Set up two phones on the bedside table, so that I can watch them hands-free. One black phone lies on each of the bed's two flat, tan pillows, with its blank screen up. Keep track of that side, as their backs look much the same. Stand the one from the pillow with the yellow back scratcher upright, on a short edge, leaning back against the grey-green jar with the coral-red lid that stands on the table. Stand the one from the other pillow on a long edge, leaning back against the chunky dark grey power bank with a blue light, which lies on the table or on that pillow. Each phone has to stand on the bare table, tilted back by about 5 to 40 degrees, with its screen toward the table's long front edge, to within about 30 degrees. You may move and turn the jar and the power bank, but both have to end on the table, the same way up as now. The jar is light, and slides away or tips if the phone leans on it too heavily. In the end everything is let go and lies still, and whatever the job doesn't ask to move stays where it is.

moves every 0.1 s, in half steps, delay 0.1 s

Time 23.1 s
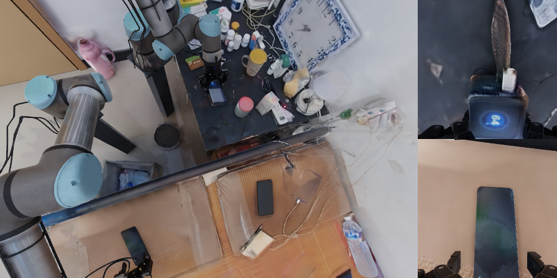C573 R441736185482586548591495542087 L525710371515593467595496531062

L500506500
L500506500
L500506500
L500506500
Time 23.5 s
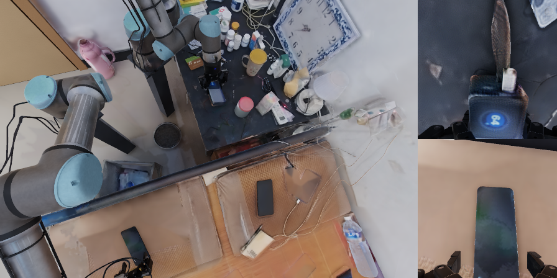C573 R441736185482586548591495542087 L525711371515593467595496531062

L500506500
L502506499
L500506500
L500508500
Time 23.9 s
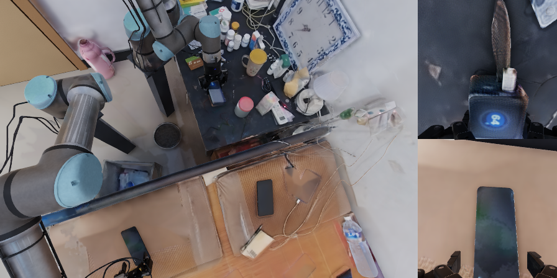C573 R441736185482586548591495542087 L525711371515593467595496531062

L500508500
L500508500
L500508500
L500500500
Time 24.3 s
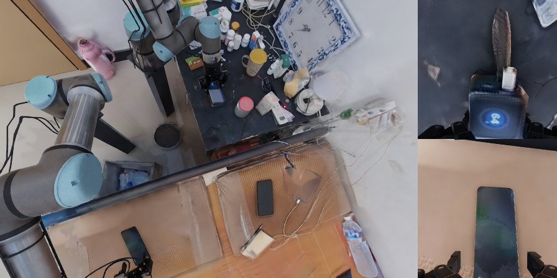C573 R441736185482586548591495542087 L525712371515593467595496531062

hold
hold
hold
L502500499
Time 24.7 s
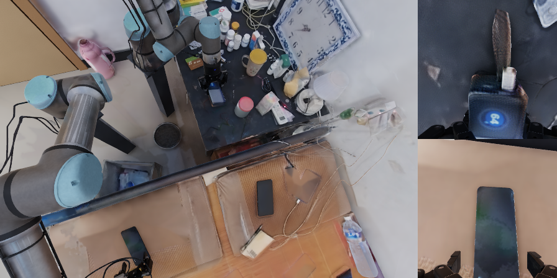C573 R441736185482586548591495542087 L525712371514593467595496531061

hold
hold
hold
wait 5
L498502501
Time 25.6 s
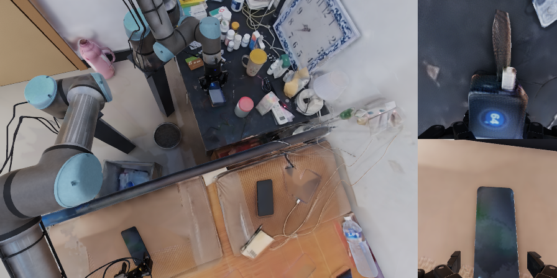C573 R441736185482586548591495542087 L525712371515593467595496531061

L498504501
L500500500
hold
hold
hold
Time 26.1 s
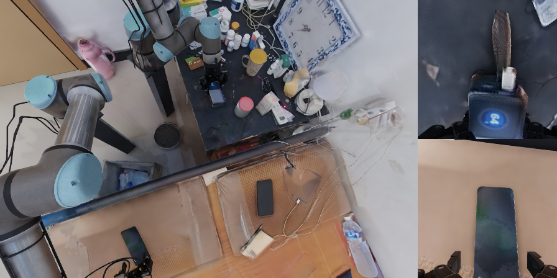C573 R441736185482586548591495542087 L525712371515593467595496531061

hold
hold
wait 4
R499504503501500502495
R497508505501500502495
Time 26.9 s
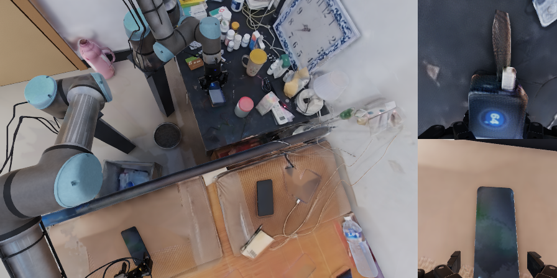C573 R441736185482586548591495542087 L525712371514593467595496531061

R499514511501500502495
R499520515
R500518513
R501520515
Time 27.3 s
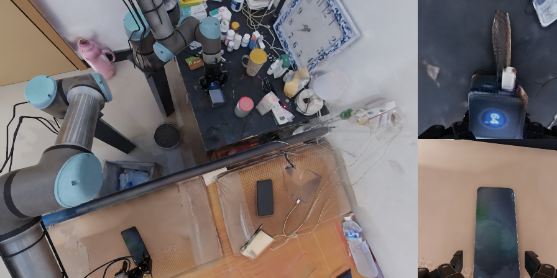C573 R440737186482586548591496542082 L525712371514593467595496531061

R501520515
R500516513
R501518515
R501518515500498500500
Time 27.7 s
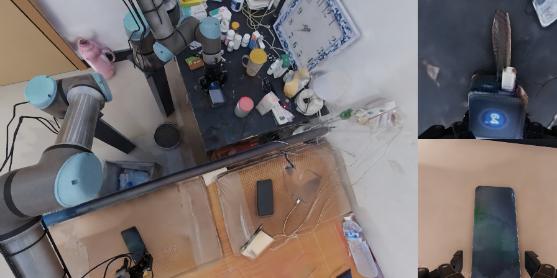C573 R440739188482586548591496542082 L525712371514593467595496531061

R501518515
R500518513
R499516511
R499514509
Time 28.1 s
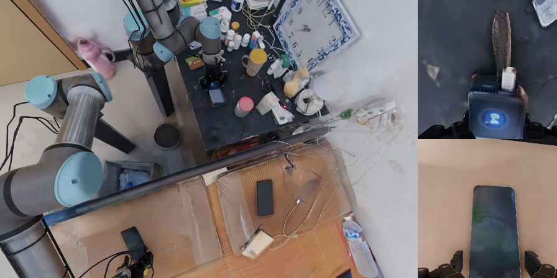C573 R440741189481586548591496542082 L525712371515593467595496531061

R498512507
R497510505
R499506504
R499504503
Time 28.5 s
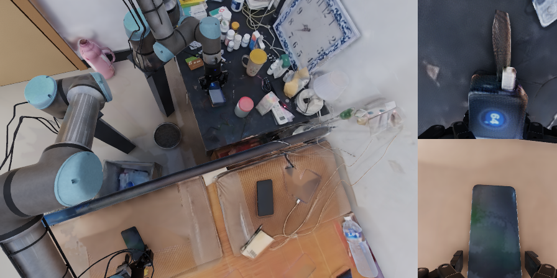C573 R440743190481586548590496543082 L525712371515593467595496531061

hold
hold
hold
R500500500500500500460 L500500500500500500526
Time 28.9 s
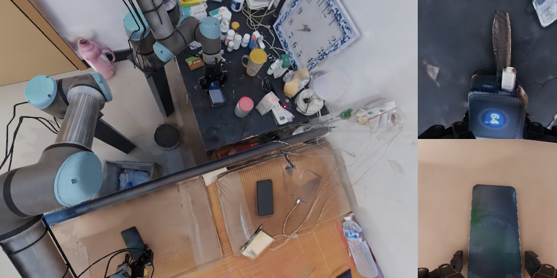C573 R440743191481586548590496543082 L525712371515593467595496531061

R500500500500500500460 L500500500500500500526
R500500500500500500460 L500500500500500500526
L500500500500500500526
R500500500500500500460 L496476508500500500526
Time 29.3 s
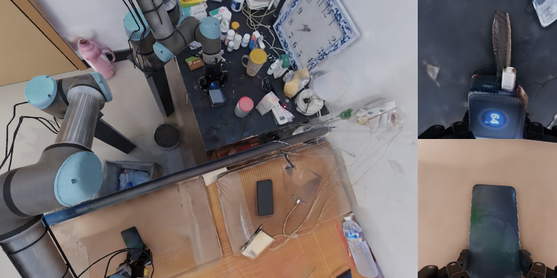C573 R440743191481586548590496543069 L525712371515593467595496531070

R502498499500500500460 L493452517500500500509
R504476492500500500460 L505402528491502499500
R506452487 L519358534482504495500
R519400488497500499490 L550326530467506494500
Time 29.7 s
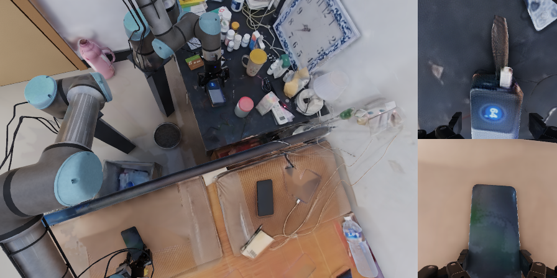C573 R440742190481586548590496543069 L525707372515593466595496531087

R535356491497498497490 L576306526455508491500
R556324509496496493490 L590298523448508489500
R571302525494492489490 L598294523446508488500
R587296548493490483490 L592308523450508489500
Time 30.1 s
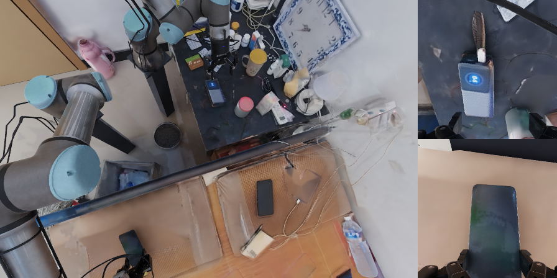C573 R443728189482586547590495543069 L533685375516586451596499528087

R596296563489486478490 L581322522455508490500
R604302580486482471490 L563356519466506492500
R609310595485478467490 L550384517475504495500
R612320607483476461490 L533422512486502496500
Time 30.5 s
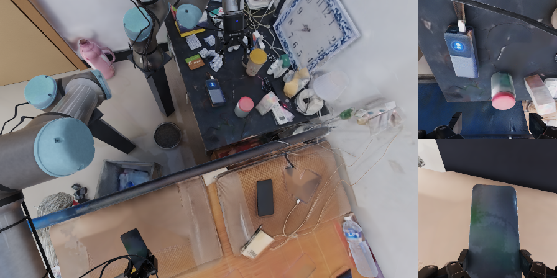C573 R455703196487590542587490548069 L542664378517574435597500526087

R615328616481474460490 L520452508493500498500
R619338626480472458490 L510474505
R619346634479472456490 L505486503
R622356643479472454490 L503492501
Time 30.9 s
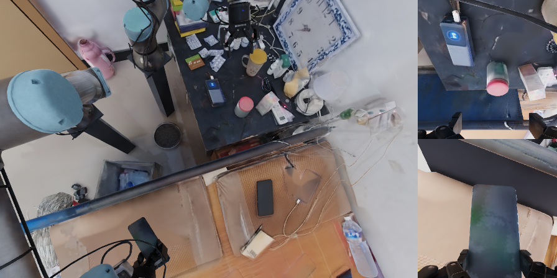C573 R468682209498594534579480558069 L546657379518571432597500525087

R622364650479470454490 L503496501
R623376660476470453490
R623386666476470453490
R623400672476468451490
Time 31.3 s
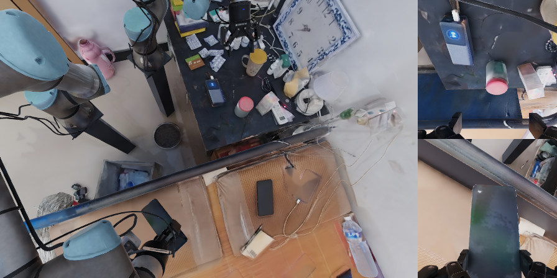C573 R483666227513596526566472569069 L546656379518571432597500525087

R623410679476468451490
R621426686477468449490
R619438691477466449490
R616454696476466447490
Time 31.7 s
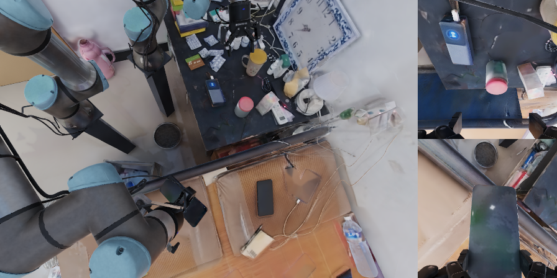C573 R498654248529594519550468580069 L546656379518571432597500525087

R613466699474466447490
R610482702474464445490
R606494703473464443490
R602510704473464443490
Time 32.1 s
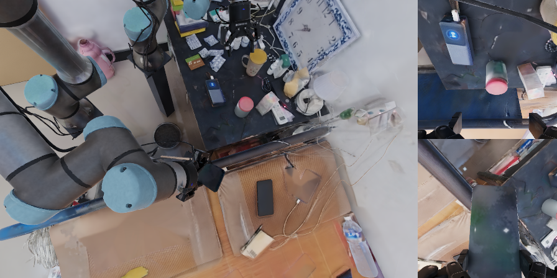C573 R512650271547587515531468589069 L546656379518571432597500525087

R598524704473462442490
R591540702473462442490
R586552699472462440490
R581566697472460440490
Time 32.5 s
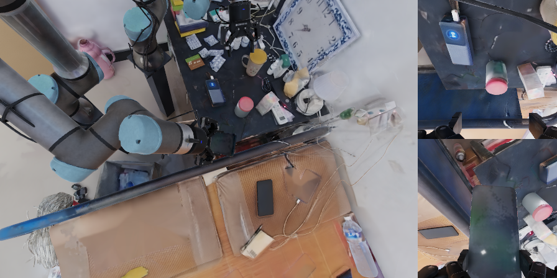C573 R524652292562577514512473595069 L546656379518571432597500525087

R577578692471460438490
R571592685471460438490
R567602680471460436490
R564616671473462442490
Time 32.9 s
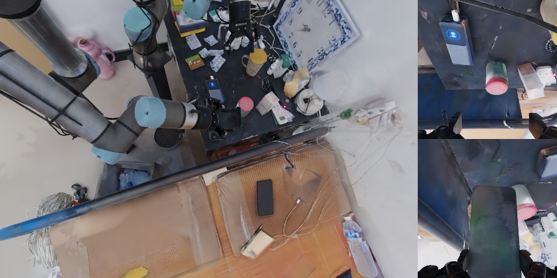C573 R535661318579558518488486598069 L546657379518571432597500525087

R561628663476464445490
R558630639481472460490
R556630614486480471490
R549610581492488482490
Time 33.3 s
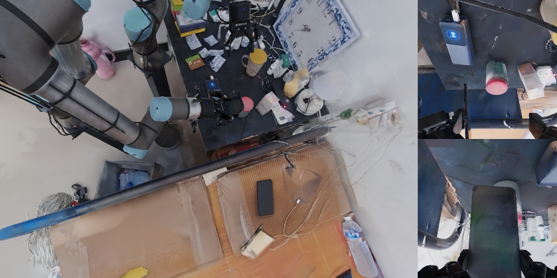C573 R543676337587542525472501596069 L546657379518571432597500525087

R544592553496494489490
R531564532498498494490
R520540517
R511524509
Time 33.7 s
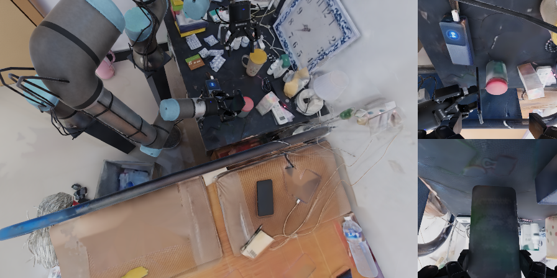C573 R549687344589537527469506595069 L546657379518571432597500525087

R506512504
R503508501
R503504501
hold
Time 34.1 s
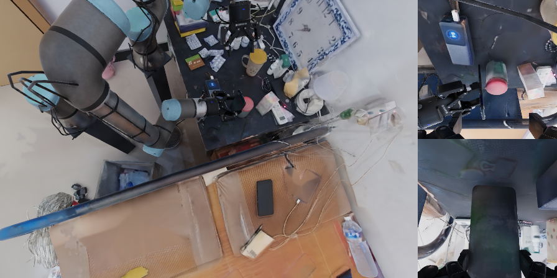C573 R550689345589537527469506595069 L546657379518571432597500525087

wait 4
R500500500
R502500499
R504502501
R506502500
R508504499
R506504500
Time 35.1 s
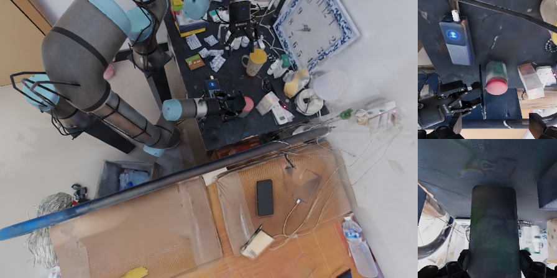C573 R550689345589537527469506595069 L546657379518571432597500525087

R506504500
R506504500
R506502500501498502490
R506504500
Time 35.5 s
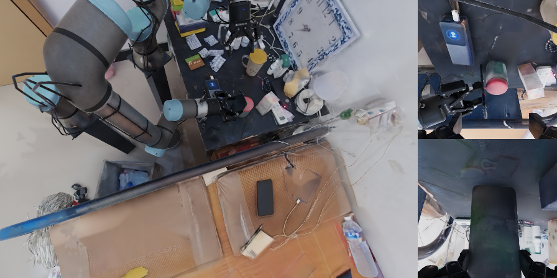C573 R551690345589537527469506595069 L546657379518571432597500525087

R506502500
R506502500
R506502500
R506504500
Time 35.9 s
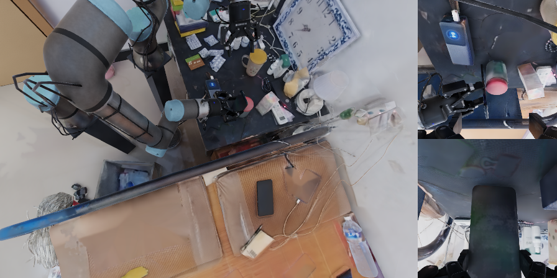C573 R552690345589537528468506595069 L546657379518571432597500525087

R504504499
R502506499
R500506500
R500506500
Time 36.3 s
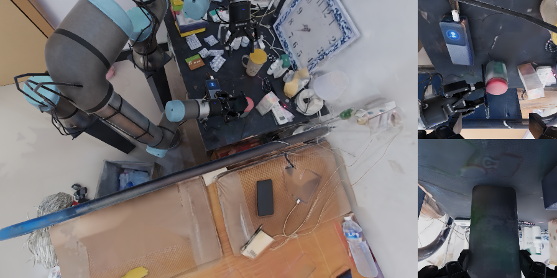C573 R552690345588537528468505595069 L546657379518571432597500525087

R500504500
R500504500
hold
R500504500
hold
R498504501
hold
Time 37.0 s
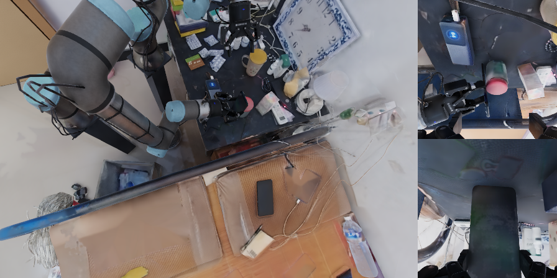C573 R552691345588537528468505595069 L546657379518571432597500525087

R498504501
R498504501
R498504501
R500504500
R500504500
R500504500
R499506498
R500500500
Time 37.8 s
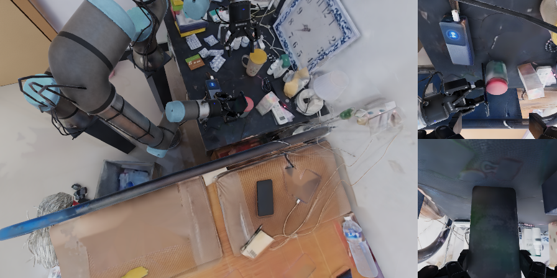C573 R552692345589537528468506594069 L546657379518571432597500525087

hold
R500498500
hold
hold
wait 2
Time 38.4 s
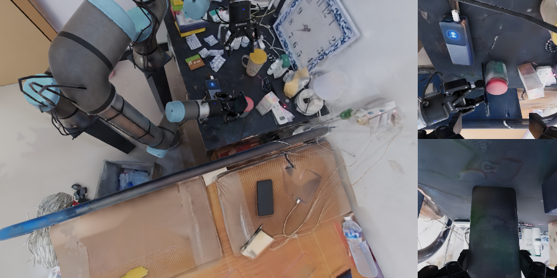C573 R552692345588537528468506594069 L546657379518571432597500525087

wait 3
R500500500500500500518 L507510475
R500500500500500500518 L514520451
R500498500499500498518 L531528400503502501500
R498498501499500498518 L543536360
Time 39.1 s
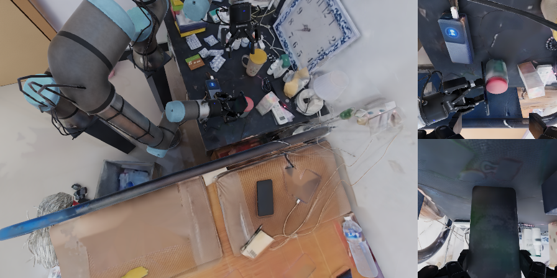C573 R552692345588537528468505595072 L547657376518571432597500525087

R479490492499500498513 L554528323509502503500
R458482486 L562518297512504505500
R416464468497496505500 L564506284518504505500
R380448453497492511500 L566498277521506506500
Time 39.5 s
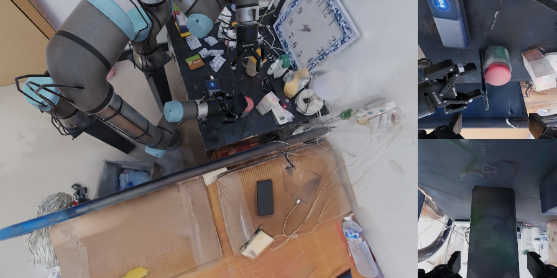C573 R550691345589537528468506594087 L553660357516573434597501524087

R351434437493486523500 L568494274523506507500
R332426424490478533500 L568494274525506507500
R323420414488474540500 L570500274528506508500
R319418407487470544500 L570508275530506507500
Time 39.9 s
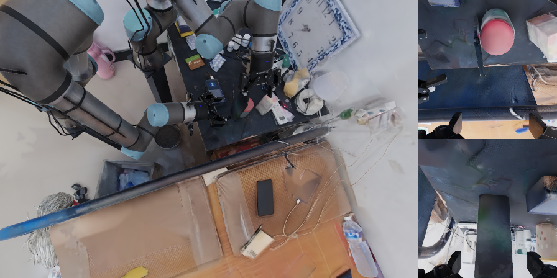C573 R534683337583545531462506592087 L561660330512579440598501522087

R316418406488468548500 L571522277530508507500
R311416404486468549500 L571536279532508508500
R304410402488466552500 L569558284532508508500
R293404399486464555500 L569576291532508508500
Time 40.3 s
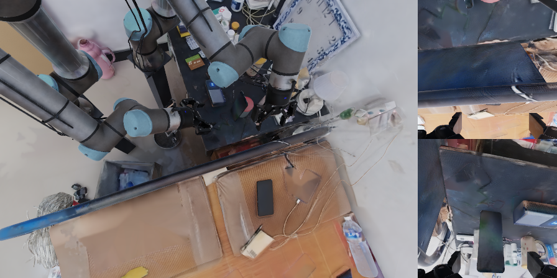C573 R516675327571561536452503588087 L570661303508586450598502519087

R284398398484462556500 L566602302535508510500
R275394396485460557500 L565620311535510510500
R280396405488464552500 L559644325537510511500
R291400414490466547500 L555662339539510510500
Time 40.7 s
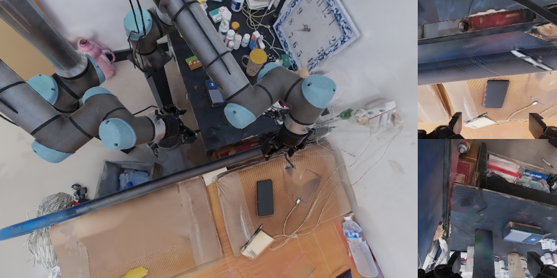C573 R498667315554574539443499582087 L579672279503593462599503516087

R320412432493474536500 L547680359539510510500
R357428450495480525500 L541694373541510510500
R408452469498488513500 L529704396541510510500
R446472482498494507500 L523710415541510510500
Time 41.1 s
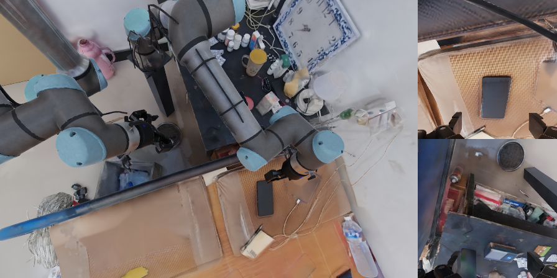C573 R478658307538583541435492576087 L585689262498597476599505513087

R472484490 L512696439532510508500
R487492494 L503682459525508507500
R495496497 L498648475516506505500
R497498499 L496618487511502503500
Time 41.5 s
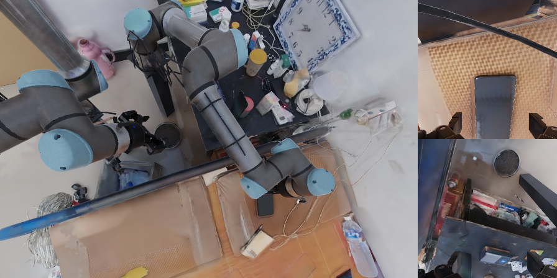C573 R471654305534584542433491574087 L587715252493599492599507509087

L496580493507502502500
L497550497
L497528499
L498516501
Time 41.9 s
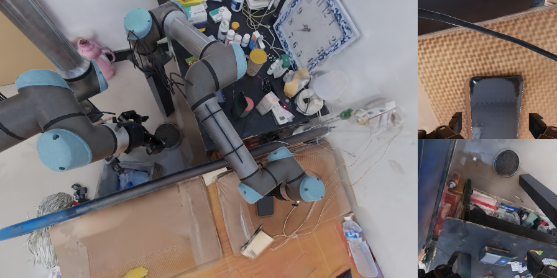C573 R471654304534584541433491574087 L587726250492600495599508509087

L498510501
L498508501
L498506501
hold
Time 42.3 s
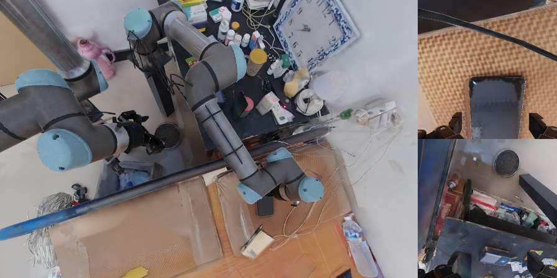C573 R471654304534584541433491574087 L587727250492600495599508509087

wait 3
L501506502
L501514504
L501518504499498498500
L504524505
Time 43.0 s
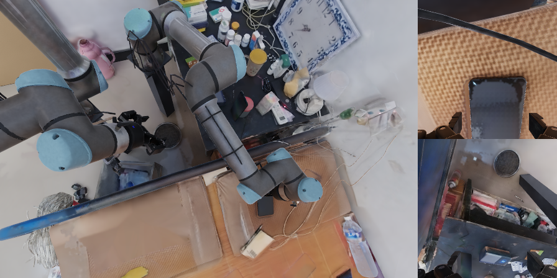C573 R471654304534584541433491574087 L587728250492600496599508508087

L504526505
L503518503
L503518503
L503518503501498497500
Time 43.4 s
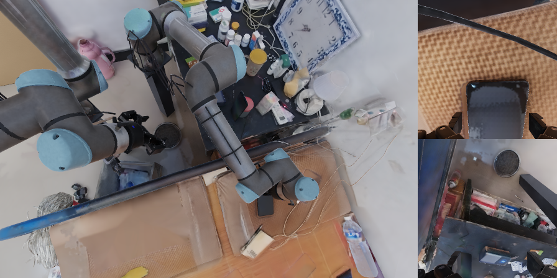C573 R471654304534584541433491574087 L587731251493600496599508509087

L503518501
L503518501
L502518499
L499516498
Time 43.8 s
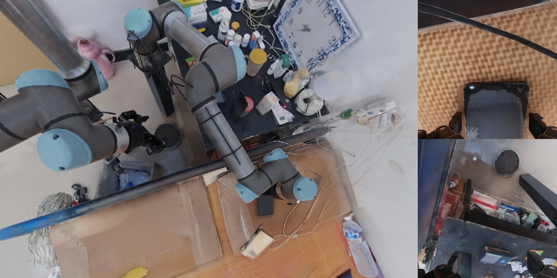C573 R471654304534584541433491574087 L587733251494600496599507510087

L499514498
L499510498
L499508498
L500506500
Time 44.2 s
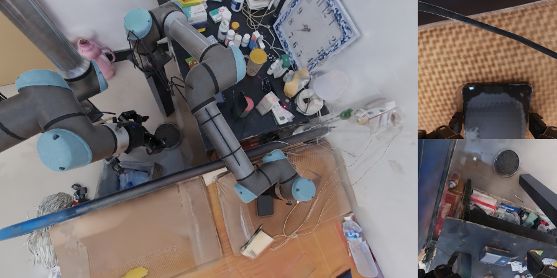C573 R471654304534584541433491574087 L587735251494600496599507510087

hold
hold
hold
hold
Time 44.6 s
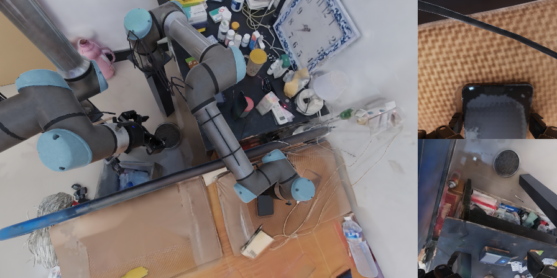C573 R471654304534584542433491574087 L587736251494600496599506510087

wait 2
L502498499500500500460
L502498499500500500460
L502498499500500500460
hold
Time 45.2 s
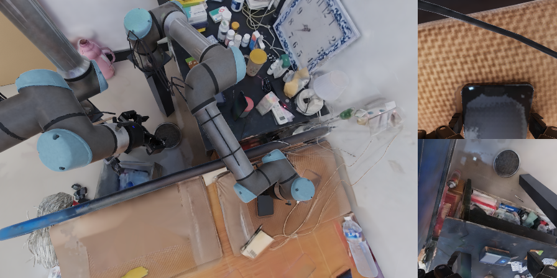C573 R471654304534584542433491574087 L587736251494600496599506510083

L502472493500500500460
L505448488498500501460
L503394482496504493460
L500346479494508487490
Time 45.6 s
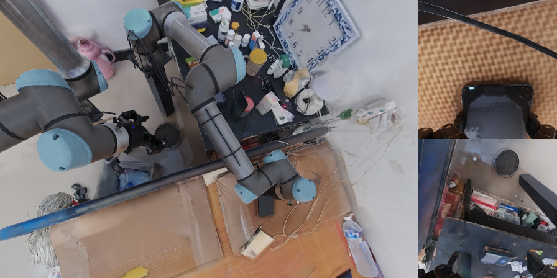C573 R471654304534584542433491574087 L587734251494600496599506510079

L487304487488518475490
L478278497482524464490
L463272516477532455490
L452270532473534448490
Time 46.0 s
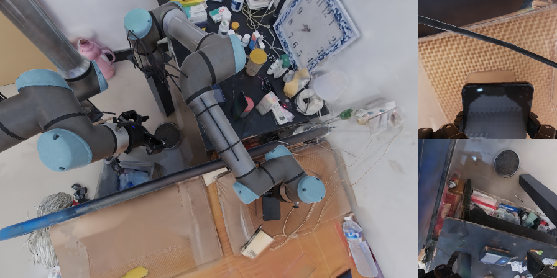C573 R471654304534584542433491574087 L587713249502600492600498504079

R510490486501498502500 L437278552471538444490
R520480472 L427284568471538442490
R504456436496490514500 L415296587470538440490
R486434404493484525500 L406306600470538440490
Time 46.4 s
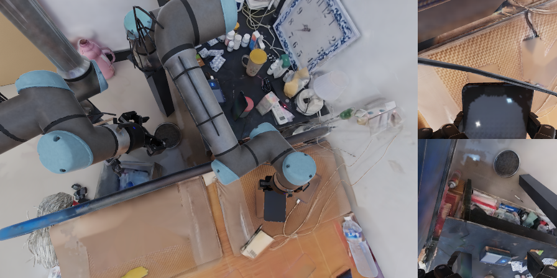C573 R472653303534584542433490574087 L580687254522595479597476490079

R503416386489476537500 L395324618470540438490
R528404378487472544500 L387342631470540438490
R582418410486468549500 L377372647470540438490
R632438447484468549500 L371396660470540438490
